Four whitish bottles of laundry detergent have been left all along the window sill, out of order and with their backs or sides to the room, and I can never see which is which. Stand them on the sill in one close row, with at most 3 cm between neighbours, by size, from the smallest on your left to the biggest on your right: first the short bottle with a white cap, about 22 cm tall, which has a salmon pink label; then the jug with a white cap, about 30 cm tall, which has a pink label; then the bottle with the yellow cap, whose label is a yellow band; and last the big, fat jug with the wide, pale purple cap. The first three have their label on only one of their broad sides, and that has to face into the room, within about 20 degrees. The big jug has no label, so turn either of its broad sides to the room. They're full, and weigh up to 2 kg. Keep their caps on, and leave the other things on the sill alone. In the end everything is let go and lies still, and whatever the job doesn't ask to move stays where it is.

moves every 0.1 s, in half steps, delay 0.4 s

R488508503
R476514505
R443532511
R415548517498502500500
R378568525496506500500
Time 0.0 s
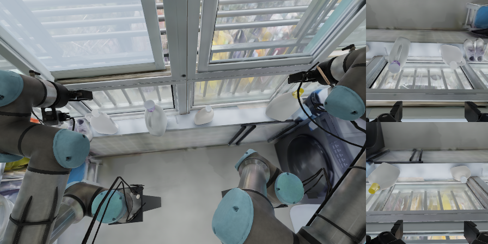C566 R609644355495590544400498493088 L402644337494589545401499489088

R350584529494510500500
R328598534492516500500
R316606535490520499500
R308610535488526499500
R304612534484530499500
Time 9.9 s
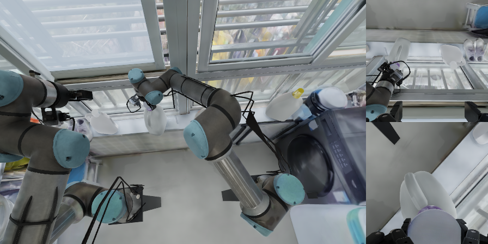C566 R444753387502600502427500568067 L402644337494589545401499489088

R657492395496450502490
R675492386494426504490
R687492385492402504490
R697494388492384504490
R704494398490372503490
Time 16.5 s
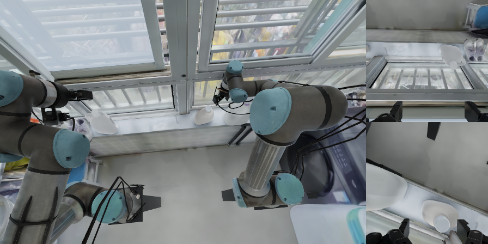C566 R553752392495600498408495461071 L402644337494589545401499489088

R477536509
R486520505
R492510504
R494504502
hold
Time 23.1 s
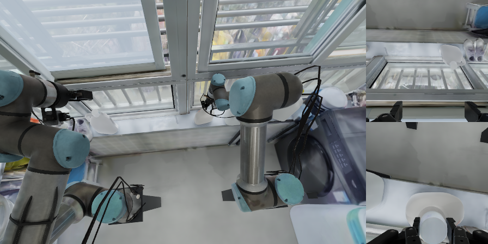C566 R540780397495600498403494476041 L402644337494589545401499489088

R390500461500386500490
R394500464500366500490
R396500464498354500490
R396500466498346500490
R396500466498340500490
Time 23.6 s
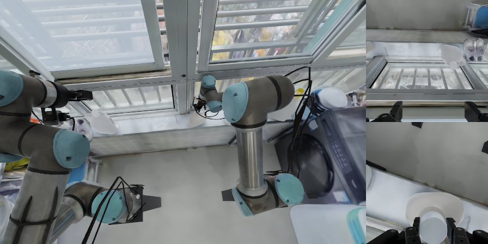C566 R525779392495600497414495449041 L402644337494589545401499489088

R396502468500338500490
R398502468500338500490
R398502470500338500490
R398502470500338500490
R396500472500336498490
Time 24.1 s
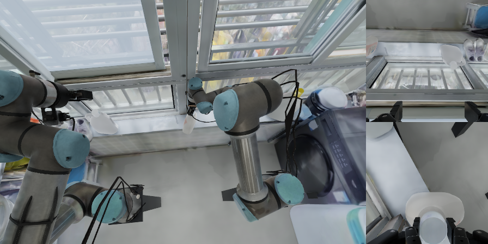C566 R509778387499600494475494403041 L402644337494589545401499489088

R395500474500336498490
R395502476500338498490
R393502478498338498490
R393502482498352498490
R391504485498364500490
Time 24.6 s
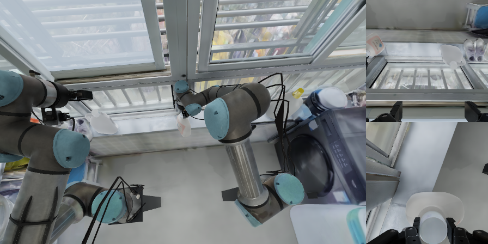C566 R494778383503600496557495418041 L402644337494589545401499489088

R378506495498388500490
R366510504500410500490
R367514514500438500490
R372516522500462500490
R398522524500480500490
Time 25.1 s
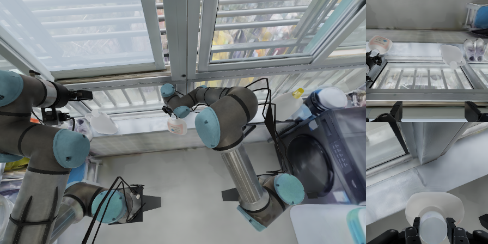C566 R478778381506600499598494482041 L402644337494589545401499489088

R423526521500490498490
R449530515
R469532508
R484526503
R492520502
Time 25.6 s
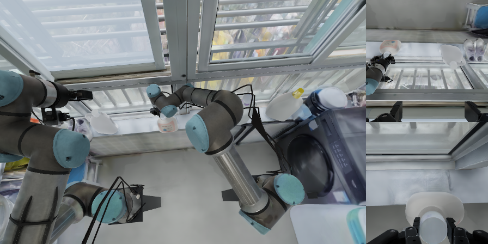C566 R460779384505600501600495508041 L402644337494589545401499489088

R496512500
R496508498
R498506498
R498504498
R498504498
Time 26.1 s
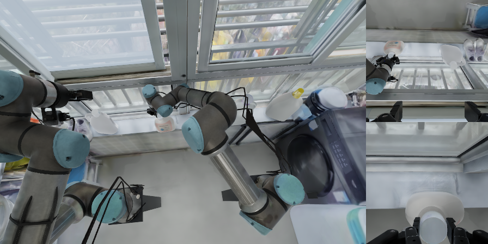C566 R456783385506600501599494509041 L402644337494589545401499489088

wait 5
R500502504
R499500510
R499502512
R501502514
R501504512
R501504510
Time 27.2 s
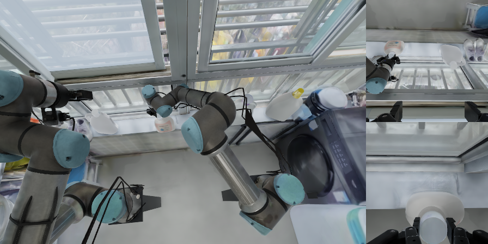C566 R456783385506600501599494509041 L402644337494589545401499489088

R502504506
R504504504
R504504502
R504504500
R504504500
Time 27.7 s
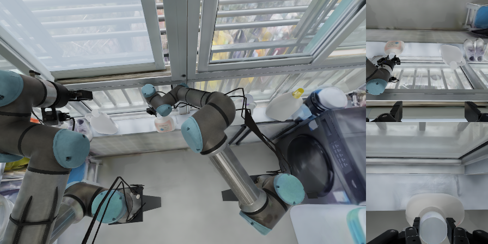C566 R455783386506600501599494509041 L402644337494589545401499489088

R504504500
R504504500
R504504500
R504504500500500500530
R504504500500500500530
R504504500500500500530
R504502500498500500530
R504502500498500500525
R502500502500500500509
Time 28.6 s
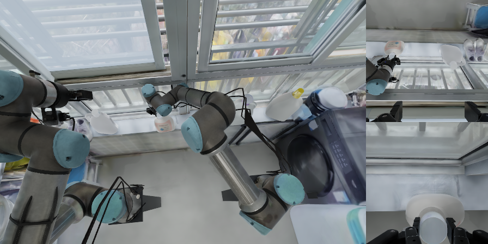C566 R455783387506600501599494509041 L402644337494589545401499489088

R502486494
R501474488
R504444472
R507416458
R529404458500502500500
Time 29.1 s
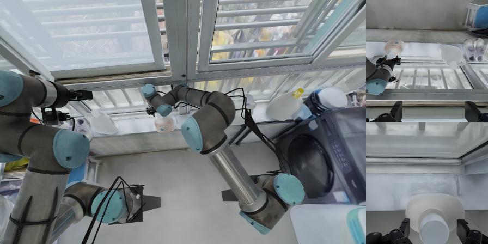C566 R456784386506600500599494509071 L402644337494589545401499489088

R550398461
R592398477500508500500
R627398492500514502500
R658396503500524502500
R678396511500534502500
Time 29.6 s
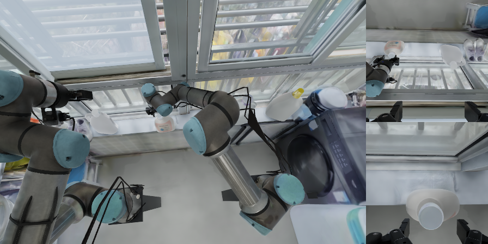C566 R458774382506600501599494509071 L402644337494589545401499489088

R692398513500546502500
R701400516500556502500
R707408516500570502500
R711414517500580502500
R715424517500588502500
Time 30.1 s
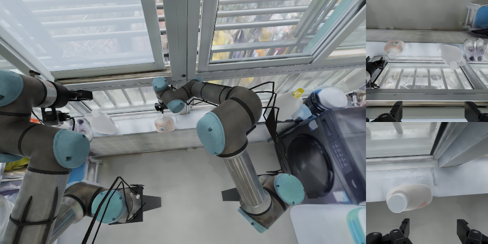C566 R479759382506600499600494497071 L402644337494589545401499489088

R719432517500594502500
R721444517500596504500
R723454515500598504500
R725466516502600504500
R725474516502600502500
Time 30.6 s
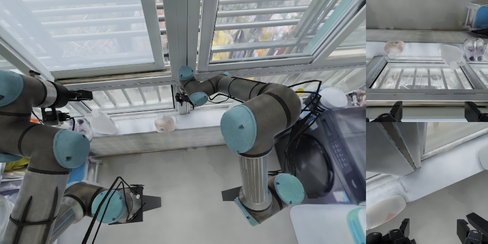C566 R511746385504600497591495459071 L402644337494589545401499489088

R727484518502602502504
R727490518502602502500
R727494518502602502506
R729496518502600502506
R729496518502600502505
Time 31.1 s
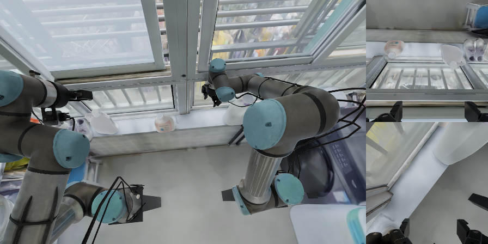C566 R545741388501600496559496419071 L402644337494589545401499489088

R729496518504600502500
R729496518504600502500
R729498518504600502500
R729498520504600502500
R729496520504602500500
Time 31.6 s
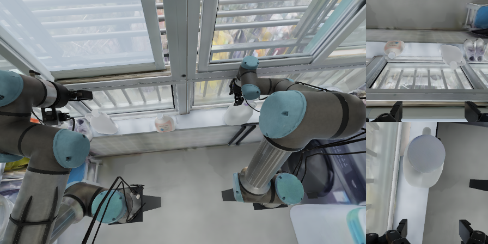C566 R580740391498600497510497401077 L402644337494589545401499489088

R729496526504598500500
R729494530504596500500
R728494536502588500500
R728492538502582500500
R728492542502570500500
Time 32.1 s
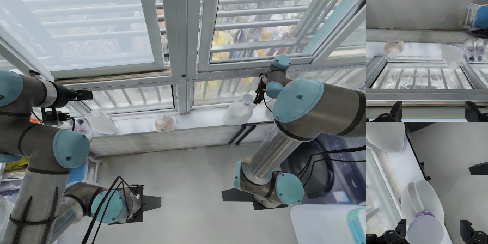C566 R614740394496600500458499409079 L402644337494589545401499489088

R728490546502560500500
R725488552502546500500
R723488555502536500500
R705488554500524500500
R689488553500516500500
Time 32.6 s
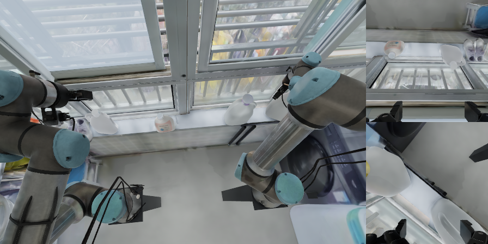C566 R648739400497600503424500435079 L402644337494589545401499489088

R652490543500508500500
R618490535
R577494523
R547496515
R526496508
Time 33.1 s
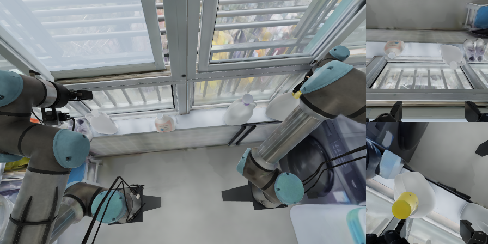C566 R679738408497600504415500447079 L402644337494589545401499489088

R512498505
R506498502
hold
hold
hold
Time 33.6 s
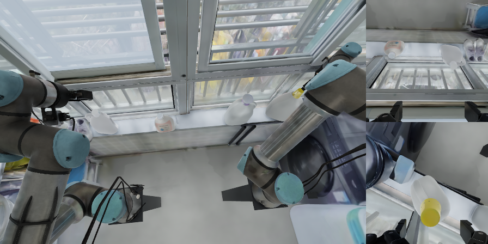C566 R689737411497600504415500447079 L402644337494589545401499489088

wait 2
R498510500
R496520502
R494542502500494500500
R490564503500488500500
R488586505500486500500
R488602505500486500500
R490606505500490500500
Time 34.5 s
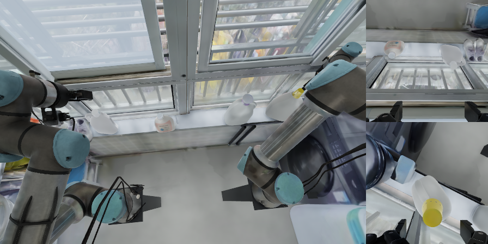C566 R689738411497600504415500447079 L402644337494589545401499489088

R492604504500492500500
R492588504
R494572502
R494554502
R494544502
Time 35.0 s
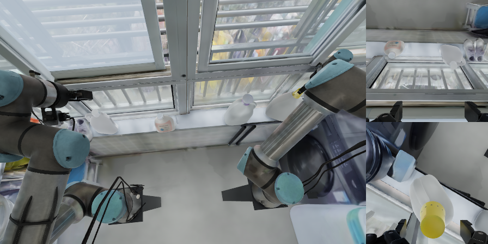C566 R688751412497600504418500442079 L402644337494589545401499489088

R496530500
R496520500
R496512500
R496506500
R496504500
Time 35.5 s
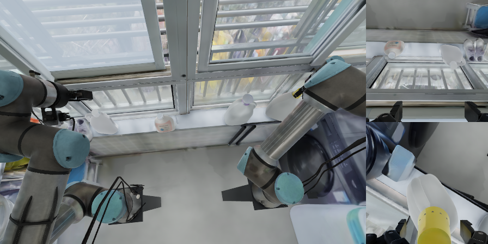C566 R688760412497600504419500441079 L402644337494589545401499489088

R496502500
hold
hold
hold
R500500500500500500460
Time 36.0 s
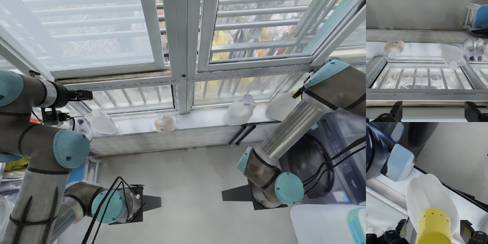C566 R688762412497600504419500441079 L402644337494589545401499489088

R500500500500500500460
R500500500500500500460
hold
R502500500500500500460
R500500500500500500460
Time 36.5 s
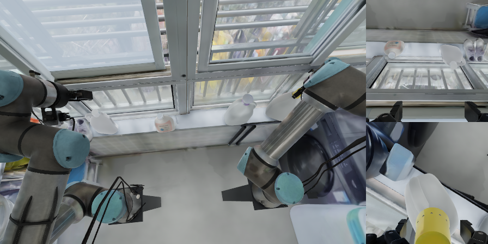C566 R687762412497600504419500441079 L402644337494589545401499489088

R500500500500500500460
R500500500500500500460
hold
hold
hold
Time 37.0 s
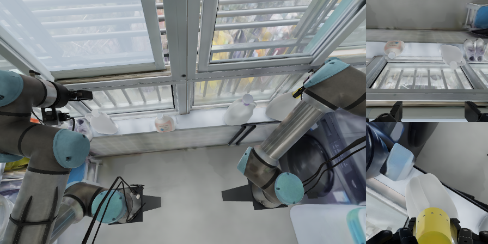C566 R687762412497600504419500441053 L402644337494589545401499489088

hold
R500496498
R500494498
R500486496
R500478496
R502474496
R504468498
R506472500
R506478500
R506484500
R506486502
R506488502
